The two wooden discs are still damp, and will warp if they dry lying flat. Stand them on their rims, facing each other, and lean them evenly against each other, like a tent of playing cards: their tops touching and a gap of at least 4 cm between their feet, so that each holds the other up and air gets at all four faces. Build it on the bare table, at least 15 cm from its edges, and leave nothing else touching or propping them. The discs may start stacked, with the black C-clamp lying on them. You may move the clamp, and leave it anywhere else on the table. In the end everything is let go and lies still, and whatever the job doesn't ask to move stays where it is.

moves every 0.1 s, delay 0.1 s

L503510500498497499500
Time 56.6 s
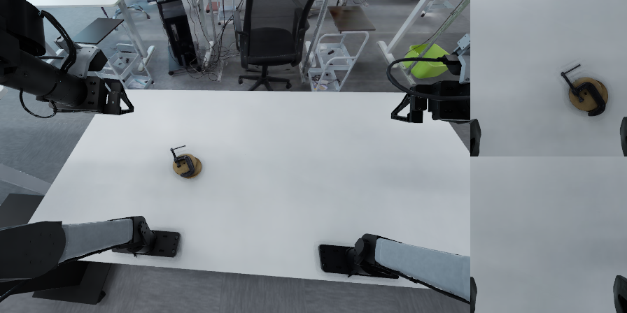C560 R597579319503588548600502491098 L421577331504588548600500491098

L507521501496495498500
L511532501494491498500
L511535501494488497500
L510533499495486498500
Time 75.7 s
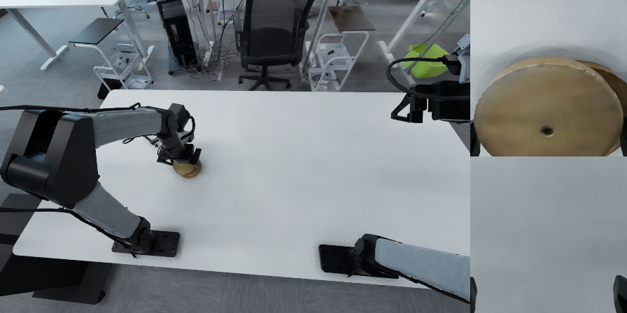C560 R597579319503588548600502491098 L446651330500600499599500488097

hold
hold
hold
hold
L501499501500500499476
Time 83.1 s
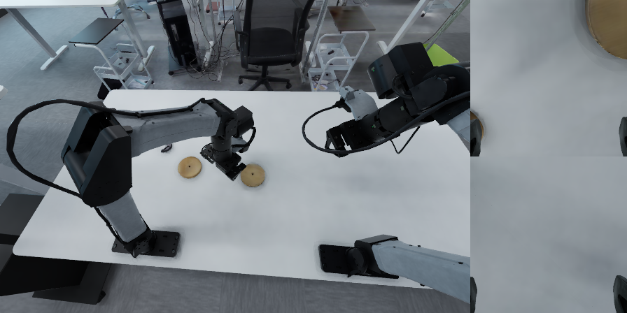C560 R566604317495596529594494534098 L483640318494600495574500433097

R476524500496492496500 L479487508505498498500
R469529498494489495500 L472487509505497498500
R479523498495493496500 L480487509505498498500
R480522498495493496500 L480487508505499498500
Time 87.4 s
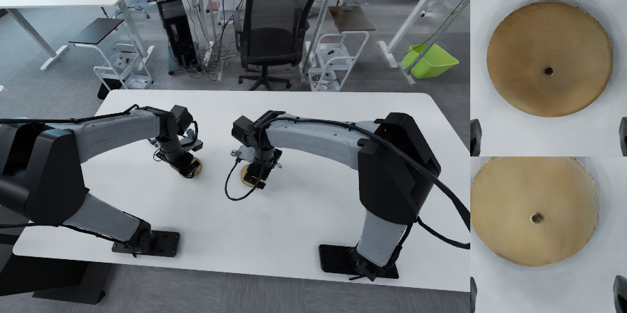C560 R519648315507600499551497586098 L446645323494600498581503442097

R496507500 L500507500
R497505499 L500507499
R497505500 L500509498496500501500
R496505500499499501500 L500511497495500502500
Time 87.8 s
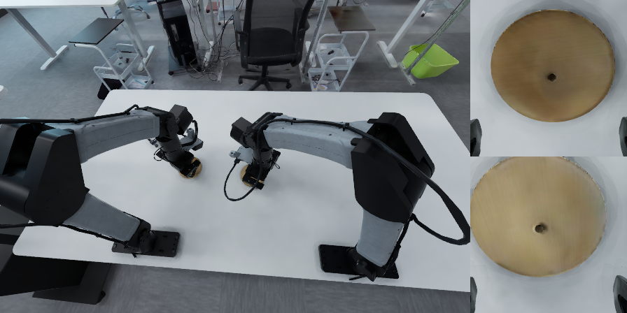C560 R518650315507600498551499586098 L447646323495600499581504442097

R496507500 L500513498495500502500
R497505499 L500510499496500501500
R498505499 L500510499497500501500
R499506499 L500511499496500501500
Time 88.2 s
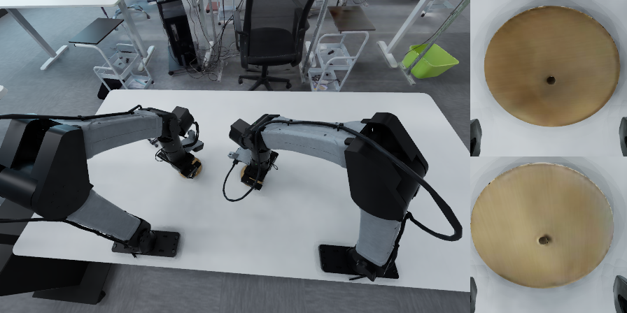C560 R516651315506600497551499586098 L446648323494600497581503442097

R500507499499500500500 L500512498496500502500
R501509498 L500514498495500502500
R502510498498501499500 L501514499496500501500
R502509498 L501513499496500501500
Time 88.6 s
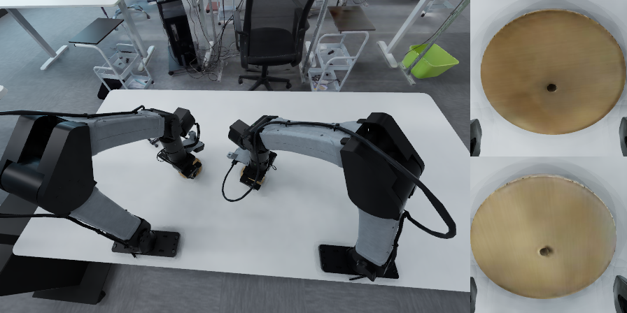C560 R515653316505600497550500586098 L446650323493600495581503442097

R501508499 L502510500497500500500
R499506500499500500500 L503509501498500499500
R496504502500500502500 L505508503499500498500
R494501503501501504500 L506507503499500498500
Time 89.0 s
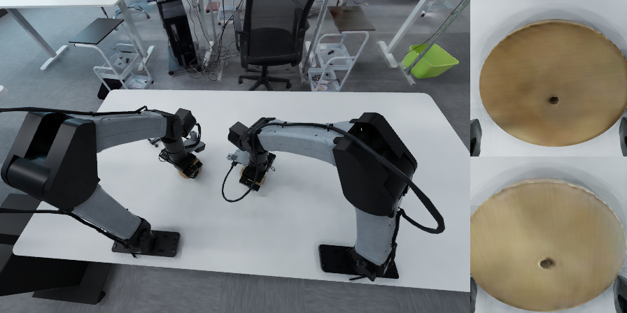C560 R515656316505600497550501586098 L447651325494600497581503442097

R495500503501501503500 L505507502
R496500502500500503500 L506507503499500498500
R495500502501500503500 L507506505500500497500
R495500503 L507506504500500497500
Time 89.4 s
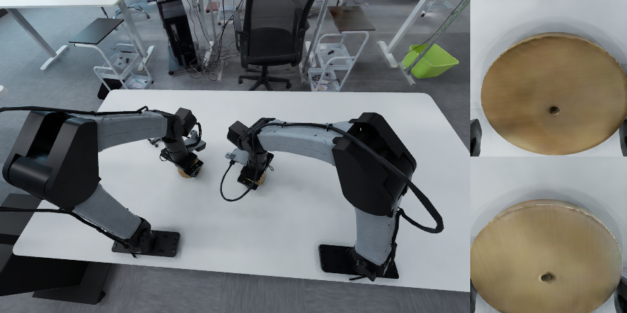C560 R512656317501600498550501586098 L448652327495600500581504442097

R496500502501501503500 L508505503499500497500
R495500503501501503500 L508505503500500496500
R496500502 L509505503499500496500
L507505500498500497500
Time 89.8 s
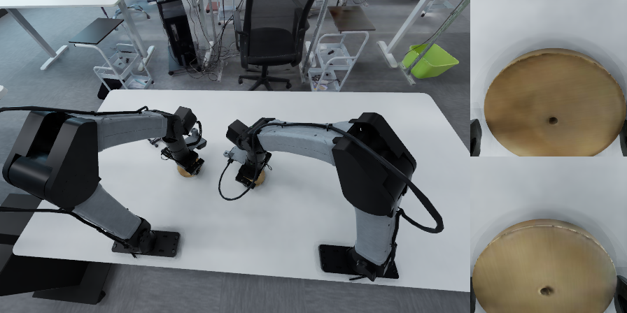C560 R510656319497600500550501586098 L449652329496600503581505442097

L506505498497500497500
L506505498497500497500
L506505497497500497500
L505505497497500498500
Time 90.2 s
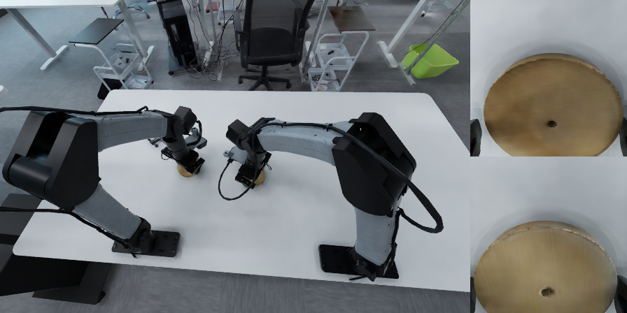C560 R510656319497600500550502586098 L449652329497600503581504442097

L505505497497500498500
L504505498497500498500
L503504499
L502501500
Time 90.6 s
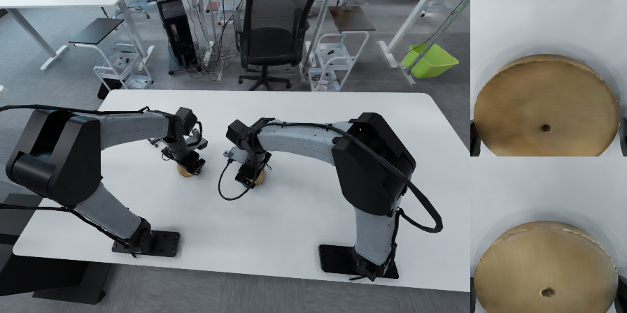C560 R510656319497600500550502586098 L450653328498600500581502442097

hold
hold
hold
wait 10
R500500500500500501475 L500500501501500500476
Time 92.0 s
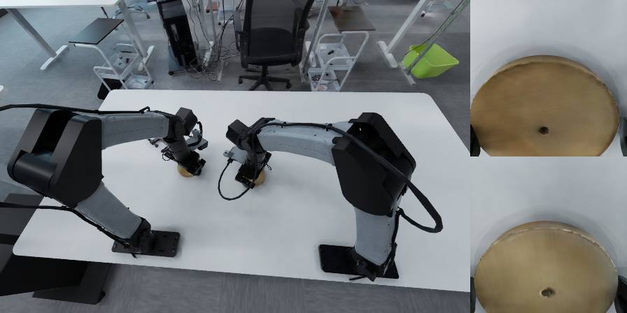C560 R510656319497600500551502586098 L450653328499600500581501442097

R500500500500500501475 L500500501501500500476
R500500500500500501484 L500500500500500501484
R500500500500500501484 L500500500500500501484
R500500500500500500484 L500500500500500501484
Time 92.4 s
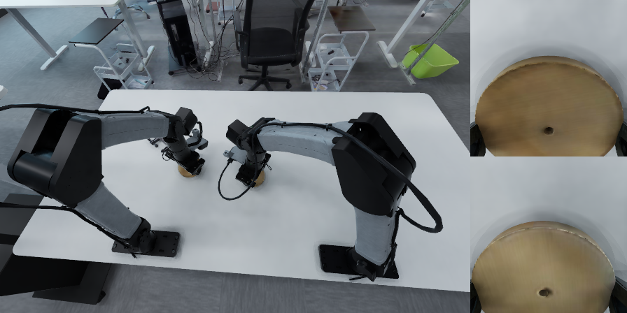C560 R510656319497600500551502586090 L450653329499600500581501442090

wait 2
R500490500 L501488500
R501480500 L501477500
R504466501501499502490 L508468500503503496490
R507455504503499505490 L514464500506505492490
R505457505506496512490 L517468499509510487490
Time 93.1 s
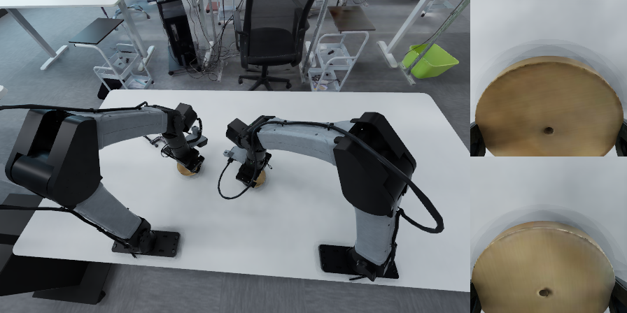C560 R511653317498600497551503586090 L451648329499600499582500442090

R503463508509495518490 L519476498509514482490
R506476503508493519490 L518485494508517480490
R509488495505491517490 L517492489507518480490
R509491493504491517490 L517496486506519480490
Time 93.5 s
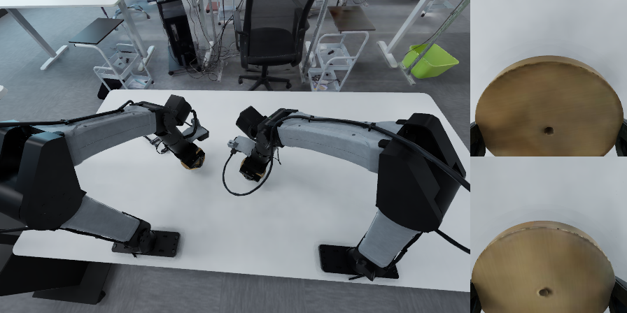C560 R510644321477597507547505588090 L456640330518598511573494432090

R509490494504490517490 L519496485507520479490
R507487494505490518490 L521495485507520479490
R506487494505490519490 L522495484507520479490
R506489493505490519490 L523495485507520478490
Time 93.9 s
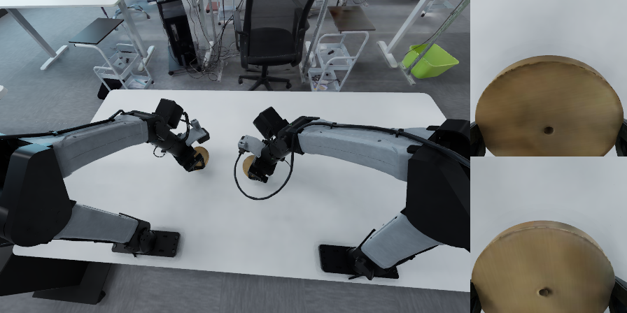C560 R512643321458590510539508592090 L461640330538591514559488420090

R506489492505490520490 L522495484507520478490
R506490492505490520490 L522494484508520477490
R506489491505490520490 L523493484508520477490
R505489491506490520490 L523492483508520477490
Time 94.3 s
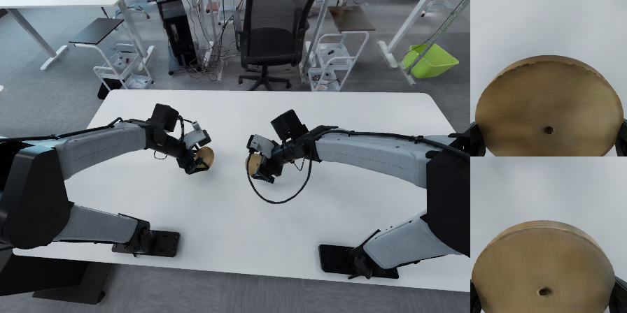C560 R513642322442580512532509594090 L466640329555582514545485412090

R505489490506490520490 L523493482508520477490
R504489490506490520490 L522495482507520477490
R504490490505490521490 L522497481506520477490
R503490490505489521490 L521498480506520477490
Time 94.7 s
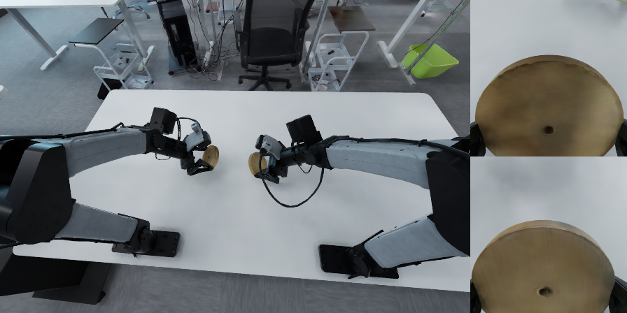C560 R514641322425565513524508597090 L472638328573568512526488404090

R503492488504489520490 L520497480507520477490
R502497487503489520490 L519497480507520476490
R502502486502490519490 L519497480507519476490
R499508486499491515490 L522500480504516480490
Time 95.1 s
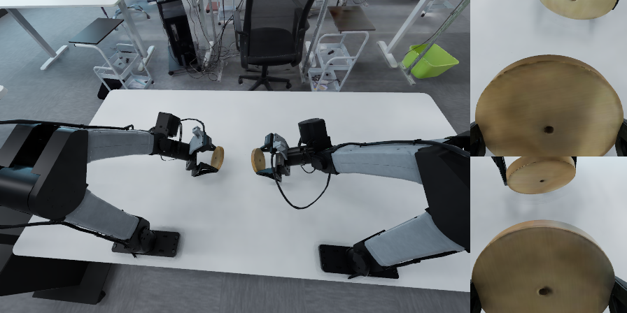C560 R514636324410542512513499599090 L479638327587549502505496400090

R495510486497493511490 L524501479502513484490
R494511489495495508490 L524503478499510488490
R496511489494497505490 L518504477495507492490
R495511490493498503490 L513506479492505495490
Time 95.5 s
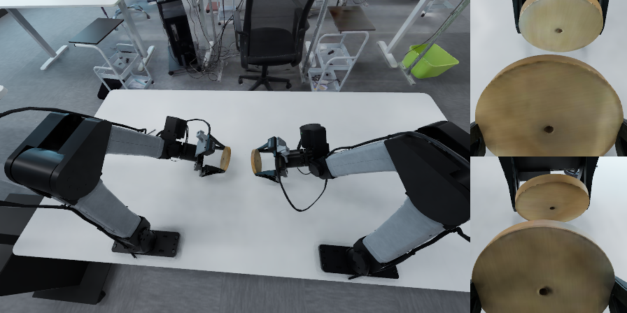C560 R512638323405531509508497600090 L486639327592538497495505400090

R495511490493499501490 L510507482492503496490
R494511491493499500490 L509508483493503497490
R493510490494499499490 L507508482492502498490
R494510492495499499490 L506508483493502499490
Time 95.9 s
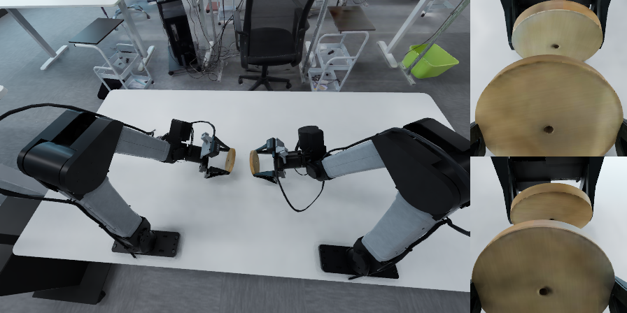C560 R510639323405530507507500600090 L490640326593536496494504400090

R494509494497499499490 L506508484493502499490
R494509495497500499490 L506510485494502500490
R495507496497500499490 L503509485494501500490
R497506497497501498490 L500508486495501500490
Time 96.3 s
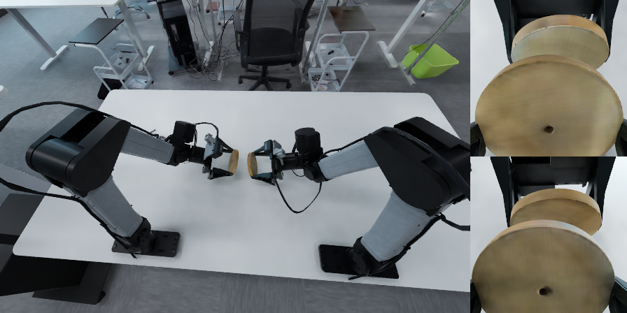C560 R508641322405529506506500600090 L492641325594535495493503400090

R499505498498501498490 L498506487495501500490
R499505498 L498506487495501501490
R499504497 L498506487496501501490
R499504497 L498506487496501500490
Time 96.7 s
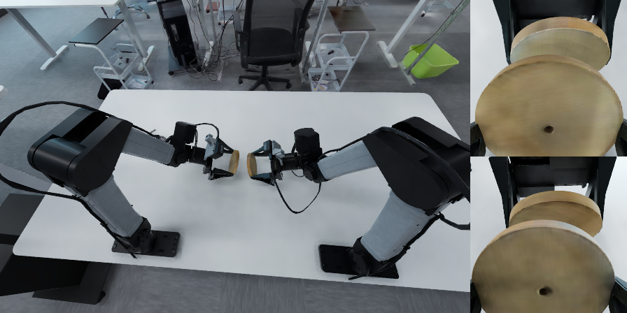C560 R508641322405530506506501600090 L492641325594535495494502400090

R500504497 L499504490497501500490
R500503498 L500500495
R501503498 L500499497
R501502498 L500499498
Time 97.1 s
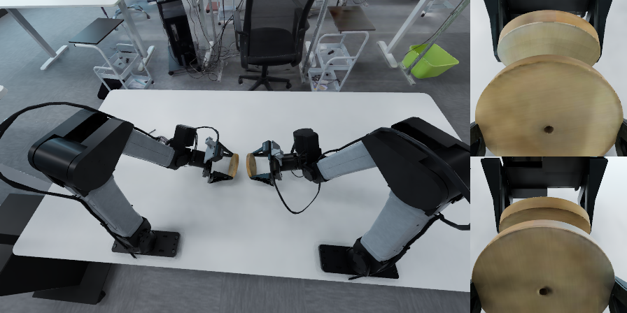C560 R508641322405531506507501600090 L492643323593535494494499400090

R501502498 L500499498
R501501498 L500498498
R501501498 L500498499
L500498499
hold
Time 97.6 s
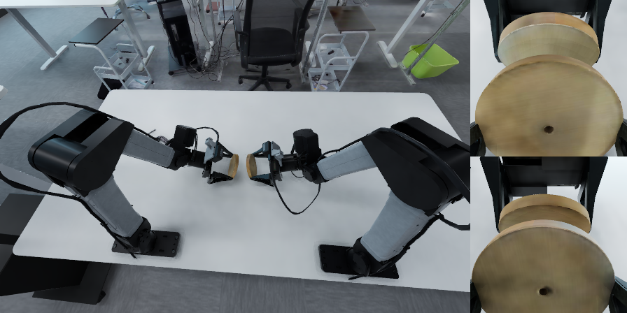C560 R508642321405531506507502600090 L492643322593535493493498400090

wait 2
R499500500 L501499500
R498501500 L502500500
R497502500 L503501500
R496503501 L504502501
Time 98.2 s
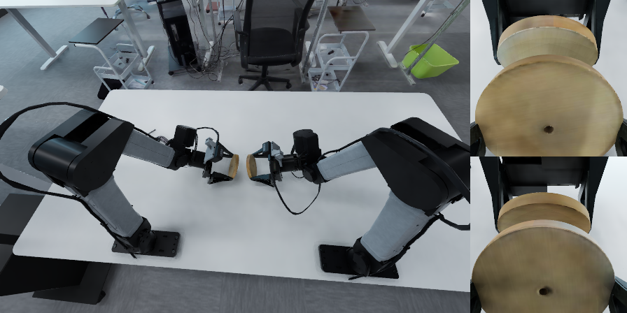C560 R508642321405531506507503600090 L492643322594534493493498400090

R495504501 L504503501
R495505502 L504504501
R495504502500501500490 L503506501
R495504503 L503508501
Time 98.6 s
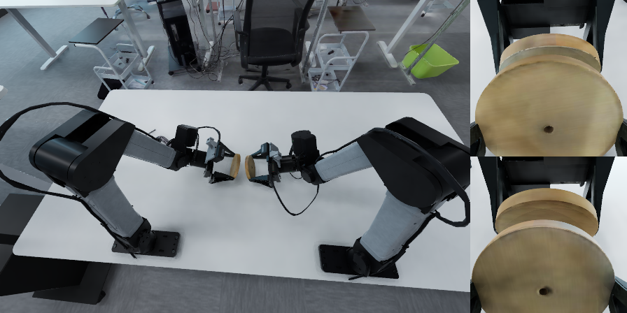C560 R507643321405531505507503600090 L494642322594533492492500400090

R496503503 L503509501
R496503503 L502509501498499501490
R497501503 L501509501
R498500503 L500508501
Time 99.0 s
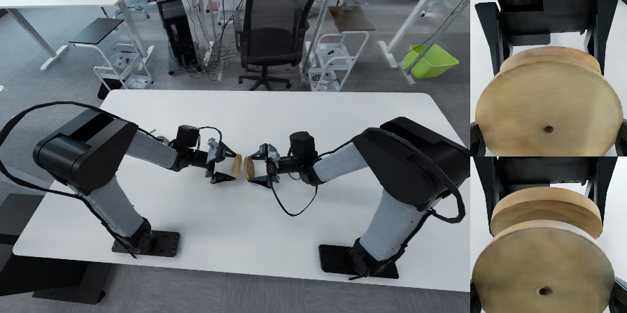C560 R506645321405532506507504600090 L495642322594533492491500400090

R498500503 L500507501
R498500503 L500506501
R498500503 L500506501
R498500503 L500505501
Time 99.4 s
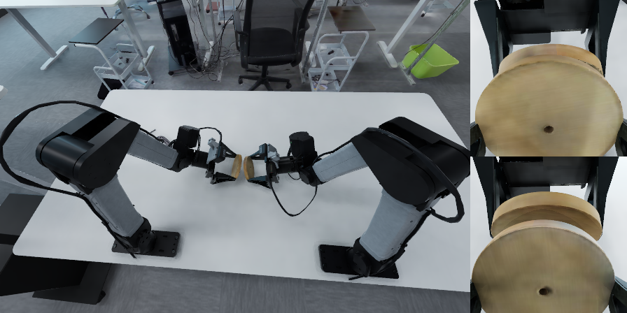C560 R506645321405531506507504600090 L495643322594533492491499400090

R499500503 L500504502
R499500503 L500503502
R499500503 L500502502
R499500503
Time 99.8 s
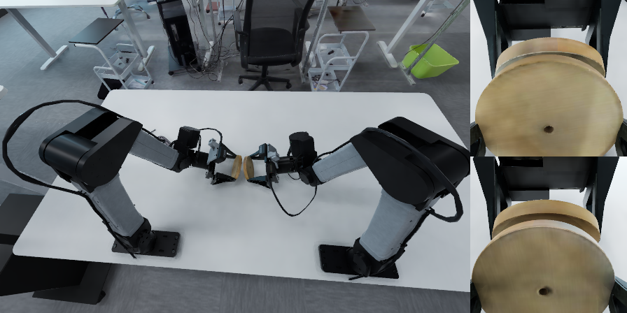C560 R505644321405531506507503600090 L495644322594533492492498400090

R499500502
hold
hold
R500500502500500500514 L500499500500500500514
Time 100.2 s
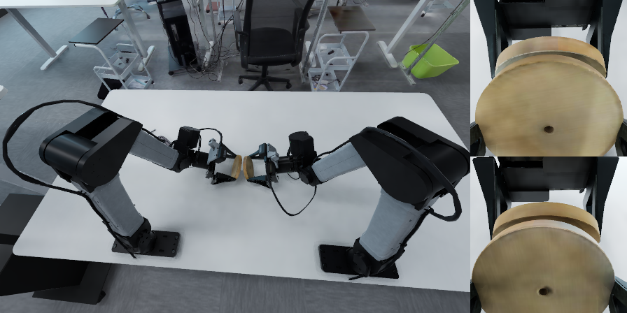C560 R505644321405531506507503600090 L495644322594534492492498400090

R500500501500500500509 L500499500500500500509
R500500501500500500507 L500499500500500500507
R500498500
R500497499
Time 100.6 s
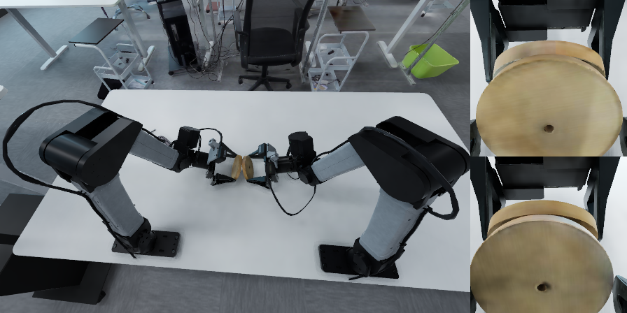C560 R505645322405532506508503600097 L495644322594534492492498400097

R500497499
R500495499 L500497500
R500494499 L500495500
R500490500 L500492500501500500500
R500486500 L500489501
R499481501504499502500 L501484502504500499500
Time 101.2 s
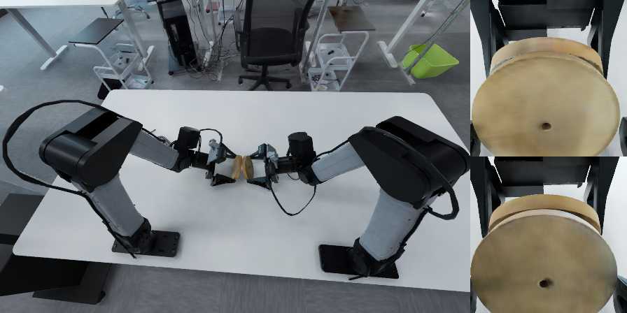C560 R505646321406533506508506600097 L494644321594534492492496400097

R499476502506499503500 L501482503505500498500
R499475503506499503500 L501481503506500498500
R499476502505499503500 L501481502505500498500
R499474502506499503500 L501480502505500498500
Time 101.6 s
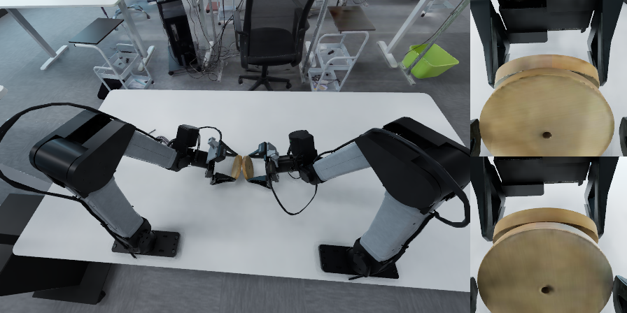C560 R505643321406533506508505600097 L495640322594533493492500400097

R499472502507499504500 L500479502505500498500
R503470501506499503500 L496477502504500498500
R507469500505499503500 L492474503504500498500
R515465500505499503500 L485469505505500498500
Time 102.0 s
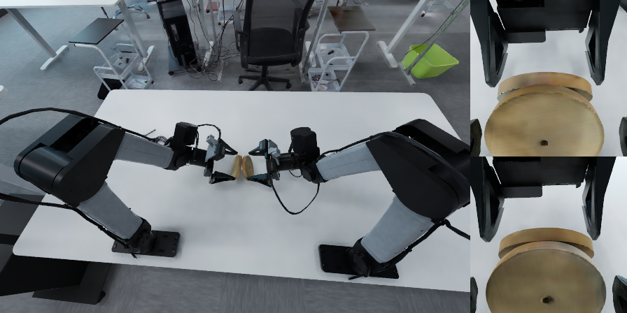C560 R505639321405532506508504600097 L494637320594534492492499400097

R522462500505499503500 L479464508507501497500
R531459501506499503500 L473457512510502495500
R535456500508498504500 L470453513513503494500
R534456501510497505500 L470453513516503493500
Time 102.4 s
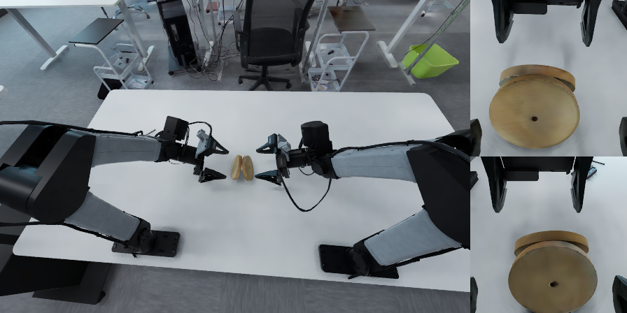C560 R515630320406534506510509599097 L484630320592537491495488401097

R531457500512497505500 L473454513518504492500
R523463500512496505500 L480461511518504493500
R517468500512496504500 L486467511518504493500
R509477501511497504500 L492475509516503494500
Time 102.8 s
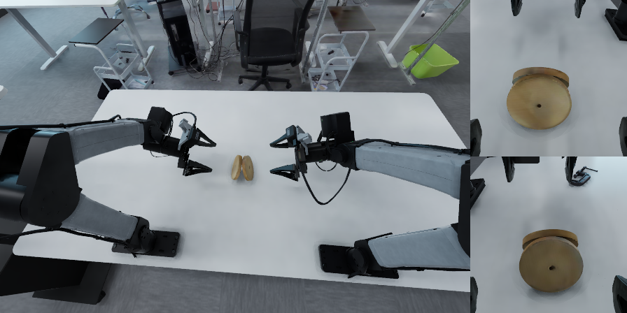C560 R523623319406533506509508599097 L477622321593536491494492401097

R505482501510498504500 L496481509514502494500
R503485500507498503500 L499485507510502495500
R503487500506499503500 L499486506507501496500
R503487501506499503500 L499486506506500496500
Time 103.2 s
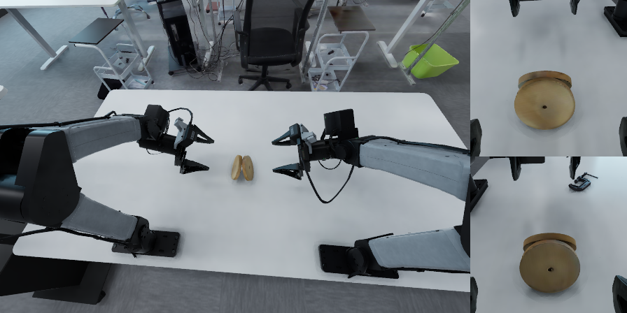C560 R524621319405532505507504600097 L475620322593535492491500400097

R503487501506500503500 L499487506505500496500
R503489501505500502500 L500489504504500497500
R502494499 L500491503503500497500
L500495501
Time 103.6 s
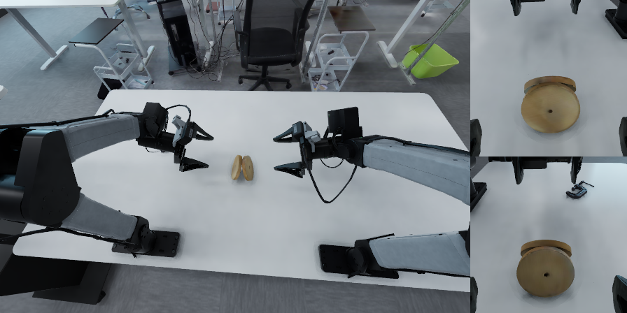C560 R524617320405529507507499600097 L475618323594532493491504400097

L500496501
L500498500
hold
hold
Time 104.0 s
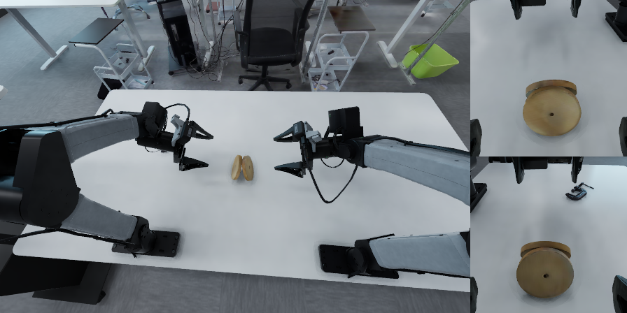C560 R524617320404529507507498600097 L475617323595531493491505400097

hold
hold
hold
hold
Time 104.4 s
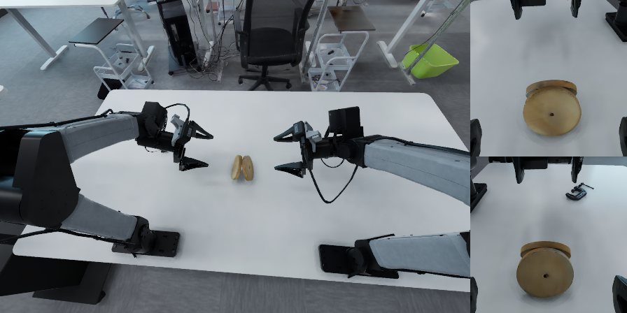C560 R524617320404529507507498600097 L475617323595531493491505400097

hold
hold
hold
hold
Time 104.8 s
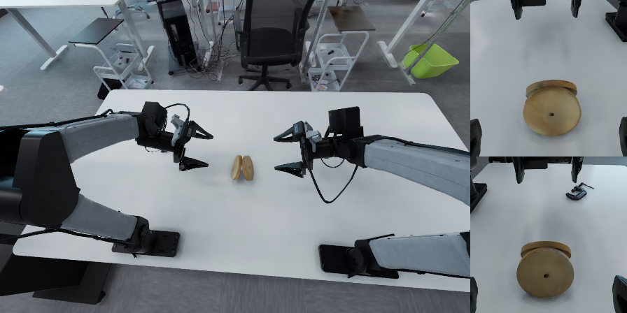C560 R524617320404529507507498600097 L475617323595531493491505400097

hold
hold
hold
hold
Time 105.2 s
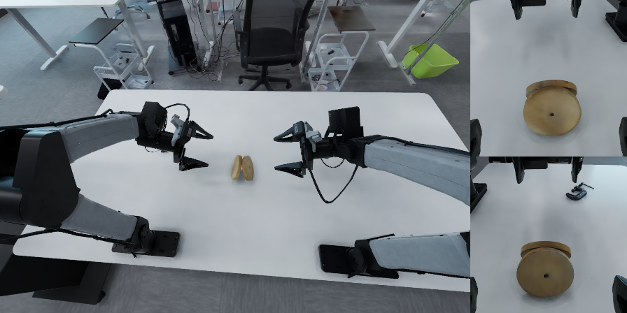C560 R524617320405529507507499600097 L475617323595531493491505400097

done
